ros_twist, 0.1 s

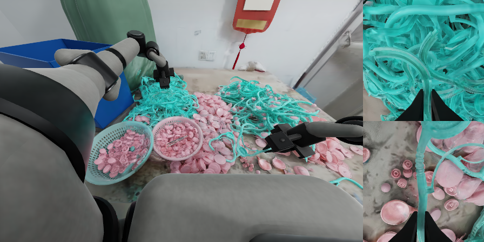R 258 -248 113, 12 29 -95, 94 26 20, 7. L 619 140 150, 17 -7 -98, -12 99 -9, 7. Base. Camera 63 59 453, 70 -1 -72, 0 -100 1

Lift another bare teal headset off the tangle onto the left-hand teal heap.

right_twist: {linear: {x: 0.000, y: 0.000, z: 0.000}, angular: {x: 0.00, y: 0.00, z: 0.00}}
right_gripper: {position: 0.000}
left_twist: {linear: {x: 0.022, y: -0.002, z: -0.086}, angular: {x: -0.05, y: 0.00, z: 0.22}}
left_gripper: {position: 0.000}
cmd_vel: {linear: {x: 0.000, y: 0.000}, angular: {z: 0.00}}
